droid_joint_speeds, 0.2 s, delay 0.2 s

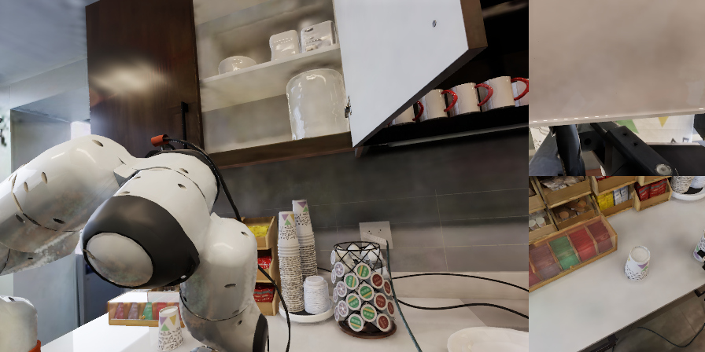R joints -67 71 31 -131 96 117 158, 484 60 53, 80 60 2, -60 80 0, 73. Camera 12 -614 469, 71 69 8, 70 -71 -10

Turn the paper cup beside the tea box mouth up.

[-0.19, -0.47, 0.10, -0.42, 0.14, 0.17, 0.05, 0.00]
